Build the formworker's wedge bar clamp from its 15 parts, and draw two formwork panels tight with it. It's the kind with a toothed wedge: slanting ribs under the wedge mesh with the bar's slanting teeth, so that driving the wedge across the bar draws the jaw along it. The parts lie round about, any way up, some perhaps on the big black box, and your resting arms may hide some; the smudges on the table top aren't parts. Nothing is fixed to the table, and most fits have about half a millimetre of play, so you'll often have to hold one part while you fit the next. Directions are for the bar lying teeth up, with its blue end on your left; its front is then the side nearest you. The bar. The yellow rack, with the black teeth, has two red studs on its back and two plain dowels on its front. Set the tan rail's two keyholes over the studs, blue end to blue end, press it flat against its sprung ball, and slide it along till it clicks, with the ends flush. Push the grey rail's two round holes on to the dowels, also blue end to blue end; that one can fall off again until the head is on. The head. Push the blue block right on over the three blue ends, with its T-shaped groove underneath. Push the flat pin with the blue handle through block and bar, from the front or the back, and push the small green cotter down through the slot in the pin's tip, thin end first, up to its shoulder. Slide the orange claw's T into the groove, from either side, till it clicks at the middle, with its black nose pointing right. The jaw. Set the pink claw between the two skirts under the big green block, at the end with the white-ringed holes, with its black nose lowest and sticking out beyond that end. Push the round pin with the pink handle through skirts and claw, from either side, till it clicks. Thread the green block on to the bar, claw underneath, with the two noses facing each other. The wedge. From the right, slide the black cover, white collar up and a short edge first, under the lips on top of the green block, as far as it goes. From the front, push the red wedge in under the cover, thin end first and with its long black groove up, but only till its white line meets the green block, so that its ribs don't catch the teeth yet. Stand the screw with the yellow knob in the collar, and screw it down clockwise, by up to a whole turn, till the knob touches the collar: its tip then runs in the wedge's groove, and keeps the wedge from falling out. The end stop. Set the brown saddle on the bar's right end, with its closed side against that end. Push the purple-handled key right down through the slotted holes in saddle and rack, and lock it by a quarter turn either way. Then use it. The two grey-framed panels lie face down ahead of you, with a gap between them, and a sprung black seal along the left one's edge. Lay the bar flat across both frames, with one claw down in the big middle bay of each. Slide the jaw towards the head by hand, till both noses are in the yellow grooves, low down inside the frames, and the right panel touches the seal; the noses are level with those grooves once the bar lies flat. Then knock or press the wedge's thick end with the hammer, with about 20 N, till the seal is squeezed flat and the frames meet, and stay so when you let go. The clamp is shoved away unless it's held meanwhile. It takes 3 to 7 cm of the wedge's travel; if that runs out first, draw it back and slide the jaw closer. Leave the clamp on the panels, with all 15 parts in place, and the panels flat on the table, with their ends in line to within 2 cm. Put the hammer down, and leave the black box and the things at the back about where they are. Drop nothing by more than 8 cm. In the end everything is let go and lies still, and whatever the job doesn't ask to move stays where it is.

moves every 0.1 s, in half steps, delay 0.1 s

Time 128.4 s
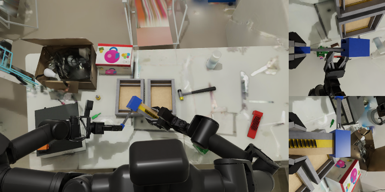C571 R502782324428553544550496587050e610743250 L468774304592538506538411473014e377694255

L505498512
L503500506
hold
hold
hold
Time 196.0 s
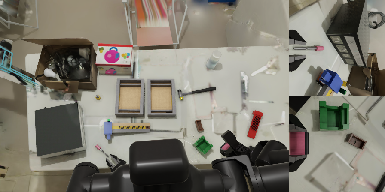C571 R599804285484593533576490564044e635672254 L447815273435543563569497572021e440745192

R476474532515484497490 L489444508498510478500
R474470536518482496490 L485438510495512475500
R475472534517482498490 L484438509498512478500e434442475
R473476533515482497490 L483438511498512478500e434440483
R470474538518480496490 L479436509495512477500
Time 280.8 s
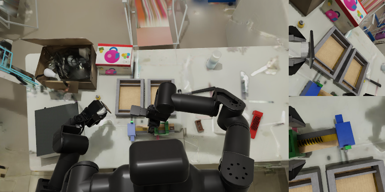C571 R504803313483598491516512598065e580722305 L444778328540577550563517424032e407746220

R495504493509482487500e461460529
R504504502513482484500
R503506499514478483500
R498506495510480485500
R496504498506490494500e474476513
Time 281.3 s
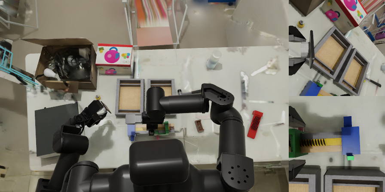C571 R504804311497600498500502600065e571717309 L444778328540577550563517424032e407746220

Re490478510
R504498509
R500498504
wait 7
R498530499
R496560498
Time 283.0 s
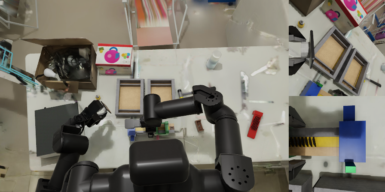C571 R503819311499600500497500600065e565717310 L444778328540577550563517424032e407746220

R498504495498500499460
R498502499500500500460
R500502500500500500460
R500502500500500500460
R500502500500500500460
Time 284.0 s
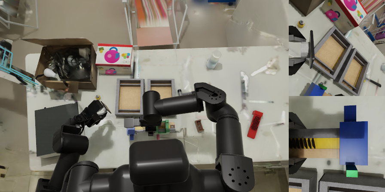C571 R504810310500600500497500600050e566715311 L444778328540577550563517424032e407746220

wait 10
R519492499500484500490 L505504498508514507490
R538482498500466500490 L511508497514528512490
R553478499501460498490 L510512494515532515490
R555480500501460498490 L509512496516532513490
R553482499501462498490 L509512496516532513490
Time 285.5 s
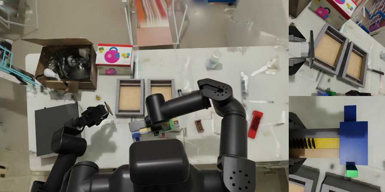C571 R509807310499600499478501597050e571706314 L447779328543575550548527417032e403742218

R553482499501462498490 L508514498517530514490
R548482499501460498490 L509512496517530514490
R547484498501462498490 L513514493515532515490
R543488496501462498490e522454498 L512512495516532513490
R541490495502462496490e520460497 L513512498518532512490
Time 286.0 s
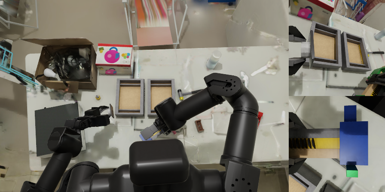C571 R520802309499600498444501583050e577689315 L450781327548573548518545413032e396736218

R536494492501462498490 L511512497517532514490
R532494492500462500490 L511512497517532514490
R531496494499462497490 L512510500518532512490
R525498491500462496490 L513510498519530511490
R519500490501462498490 L513510498521530511490
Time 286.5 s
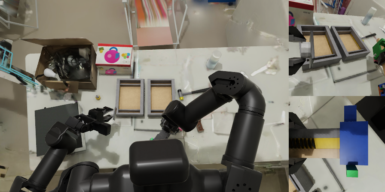C571 R527800307499600498419500558050e580679315 L454784326554571545486560421032e391731224

R513500489501462498490e498486499 L514510496518532512490
R510502490499462497490e498494499 L514510499519532511490
R503504486498462499490 L513508500522530510490
R499504490501462498490 L513510498521530511490
R493504492501462498490 L514508499521530511490
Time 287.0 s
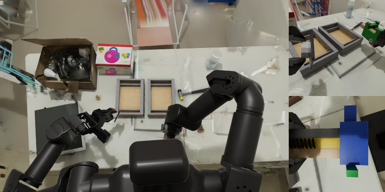C571 R528800303500600499402501522050e576674315 L458787325560569542457571444032e387728231

R488506489501462498490e492512502 L514508499522530510490
R485508490501462498490e501522503 L514508499523530508490
R476514485497464501490 L514508499522530510490
R474516486498462499490 L514508499524530511490
R468518487500462500490e478530506 L514506499525528509490
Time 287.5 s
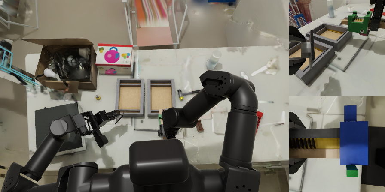C571 R524801300501600499401501486050e571676316 L462789325564566539439575475032e387728236

R466522488498462499490e488542505 L514508499523528508490
R460528485497464501490 L514508499523530508490
R457530488499462502490 L516506500526528507490
R455530487498462499490e463546501 L517506498526528507490
R454532489498462499490e470554500 L519506494524528506490
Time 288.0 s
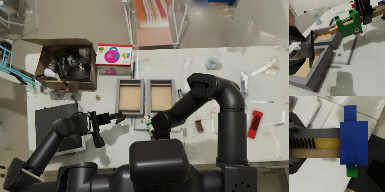C571 R515807298502600500412502452050e561683317 L464792325569563536430571509032e387729240

R451536485499464502490 L518506496526528507490
R453538486500464500490 L519506494526528507490
R472546489498478499490e488566493 L521504495527528505490
R489554494e509572491 L520506497527528505490
R499536493 L518508496527526505490
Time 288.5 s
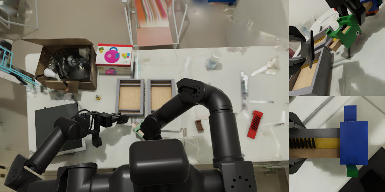C571 R505817296502600501429502430050e555695316 L468794324573559533432560543032e388729242

R499514493 L518506496527526505490
R500502496e525526495 L517506493527526505490
R502502496e535534494 L516506495527526505490
R499504493 L517508493528526504490
R497502494 L518508496529526505490
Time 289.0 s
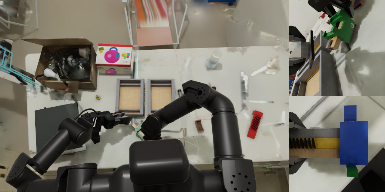C571 R505819296502600500429502430050e560703315 L472796323578555530444541572032e388730243

R500502496e524528493 L516512495528526506490
R502502496e531536489 L516510495528524504490
R499504493 L516510495528524504490
R497504494 L517510493528524504490
R499504497 L518510496528524504490
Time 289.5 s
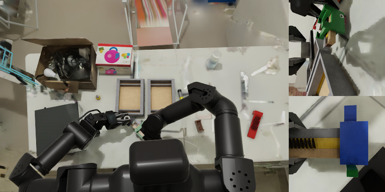C571 R505819296502600500429502430050e563708314 L475798322581552526460518590032e389731244

R502502496e522528489 L518512496526524503490
R500502496e526534487 L519514494515514501490
R499504493 L519514494504504500490
R497502494 L519510494
R502504496 L515508497
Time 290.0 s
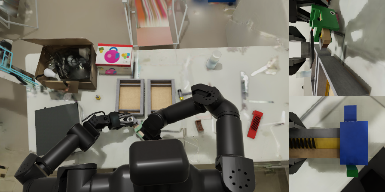C571 R505819296502600500429502430050e567712312 L480801321584550522474501597032e392734245

R502504496e514520492 L513508498502502501490
R502502496e517524489 L510508499
R499502493 L513506498
R499502493 L513508498
R500504496 L508506498
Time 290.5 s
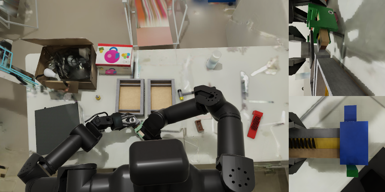C571 R505819296502600500428501430050e569715311 L483803321584550522475500597032e394736245

R500504496
R500502496e505510496
R500502496
R503504495
R502504496
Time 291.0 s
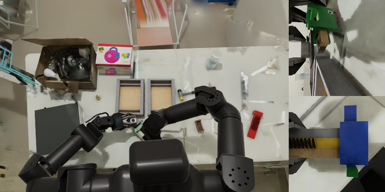C571 R505819296502600500429502430050e569716310 L484803320584550522475500597032e394737245

R502502496
R500502496
R501502494
R501502494
R500502496
R500502496
R500502496
R500502496 L502500501501500498490
R500502496 L504498500502502496490
R500502496 L505498498
R502502496
R502502496
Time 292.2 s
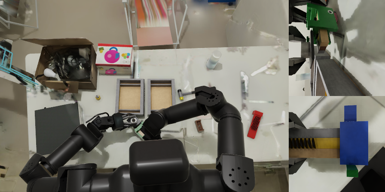C571 R505819296502600500428501430050e569716310 L484804320585549522475500597032e395737245

L503498499
L504498497
L504498497
L505498496
L507498492
L507500490
L507500490
L504500493
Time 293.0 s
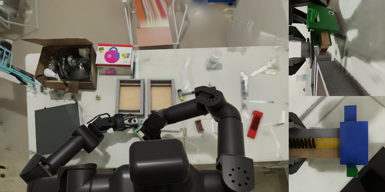C571 R505819296502600500428501430050e569716310 L485803319585548522475499597032e395738245

L503500495
hold
hold
L507500490500500500506
L517500482
L522500476
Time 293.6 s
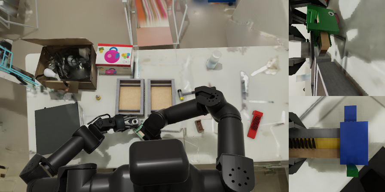C571 R505819296502600500428501430050e569716310 L486803319585549522475499597032e395737244

L525500470
L519500478
L519498478
L520498479
L521500477
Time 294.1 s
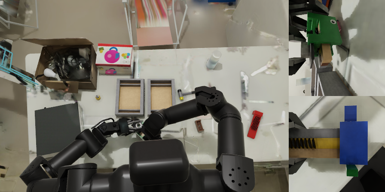C571 R505819296502600500428501430050e569716310 L491803313585549522475499597032e395738243

L521500477
L518500480e495494504
L512498486e493494508
L509500487
L510500490
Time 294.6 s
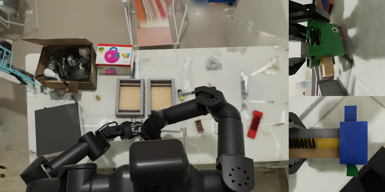C571 R505819296502600500428501430050e569716310 L495803309585548522475499597032e395738242

L507498492
L507498490
L507500490
L510500490
L511500488
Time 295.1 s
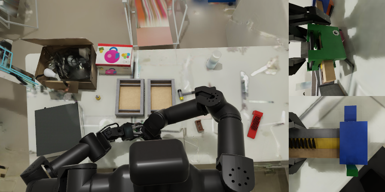C571 R505819295502600500428501430050e569716310 L497803307585549522475499597032e395738242

L507500492e496494507
L506498494e495494509
L506500494
L504500493
L504500493
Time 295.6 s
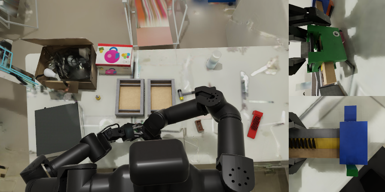C571 R505819295502600500428501430050e569716310 L497803307584549523475498597032e394737243

L504500493
L504500493
L504500493
L506500494
L505500496
L503500495
L503500495
L503500495
R499500502500500500515 L503500495499500497514
R499500502500500500515 L505500496499500497510
R499500502500500500513 L502500496500500500506
R498498504
R498498504
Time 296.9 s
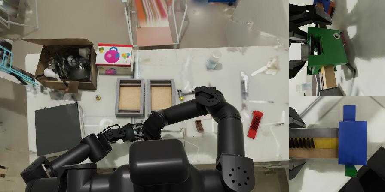C571 R505820295502600499429501430063e569716310 L498803306585548522475499597042e394737243

R497498505
R497498505
R497466505 L487494500
R497436505 L477488497
R493422512 L472484496
R495448513e521486503 L482488499
R521464516507506504500e549494493 L478486499
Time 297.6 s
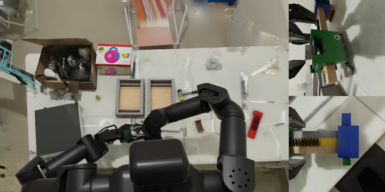C571 R505811294503600498429501430064e572712312 L495802305585548522475499597042e392734242

R550466513510514503500 L469480494
R540474510506510501500 L474486497
R542488514508510502500 L488494500
R558498518511514504500 L498496504
R574502515510518503500 L500496504
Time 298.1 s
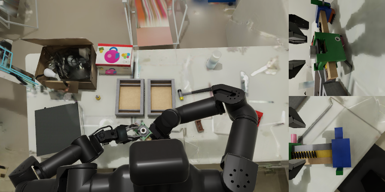C571 R516805297501600505423504436064e586710308 L490799303585548522475499597042e388729241

R545500509506512501500 L500496504
R545500509506512501500 L500498504
R559502514510514503500 L498498504
R575504513511518501500 L497498505
R546500507506512501500 L498498504
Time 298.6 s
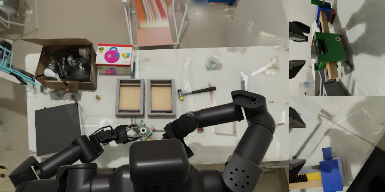C571 R531806299500599512416507446064e602708301 L490799303585548522475499597042e388729241

R546500507506512501500 L500498504
R559502514510514503500 L500498504
R575504513510518503500 L500498504
R547500510506512501500 L498498504
R548500508506512501492 L498498504
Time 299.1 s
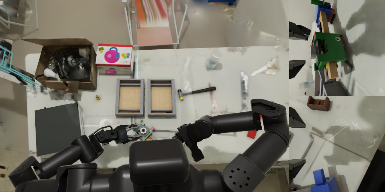C571 R544807301500598519411509455064e615706291 L490799303585548522475499597042e388729241

R559502514510514503492 L500498504
R576504512511518501494 L500498504
R547500510507512499500
R547500510506512501500
R560500515510514503500e535490439
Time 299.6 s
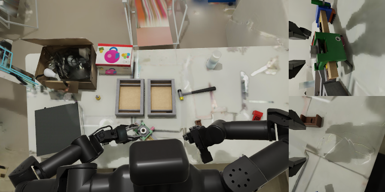C571 R558808302502597524407510465056e624703281 L490799303585548522475499597042e388729241

R577504513511518501500e539488428
R547502510506512501500
R548500512507512499500
R563500518511516501500
R578502515511518501500
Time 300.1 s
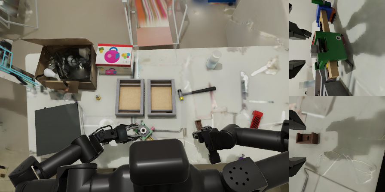C571 R573809304503595531403510477056e632700267 L490799304585548522475499597042e388729241

R552500510507512499500
R552500510509512500500
R563502514511514501500
R580504512509518500500
R551500512509512500500
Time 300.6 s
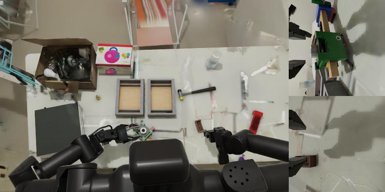C571 R588810306505593538401510489056e635696256 L490799304585548522475499597042e388729241

R553500511509512500500
R564502512511516501500
R581502514512518500500
R552500510507510499500
R553500511507512499500
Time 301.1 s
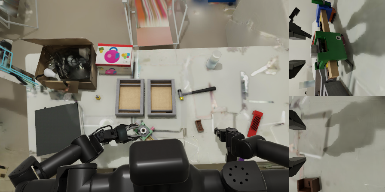C571 R603811308509590544400509501056e637694249 L490799304585548522475499597042e388729241

R565500515511516501500
R582502513509518500500
R553500508507510499500
R553500511507510499500
R566502513511514501500
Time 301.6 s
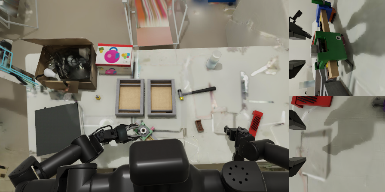C571 R615812310512587548401508511056e637692245 L490799304585548522475499597042e388729241

R583500515512518500500
R553500506507512499500
R553498508507512499500
R564500512509514500500
R575500513512516500500
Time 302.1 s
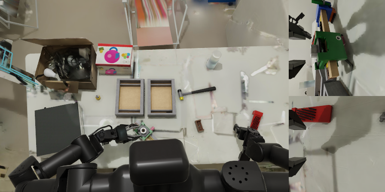C571 R631813312517584552403504524056e637692244 L490799304585548522475499597042e388729241

R552500510507510499500
R541500509504508500500
R539500512506508501500
R537498511507508499500
R530498507505506498500
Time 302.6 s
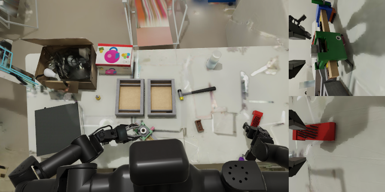C571 R643814314521581555406502533056e637693245 L490799304585548522475499597042e388729241

R525498509504506500500
R520498509504504500500
R518496510
R517498507503504499500
R517496507503506499500
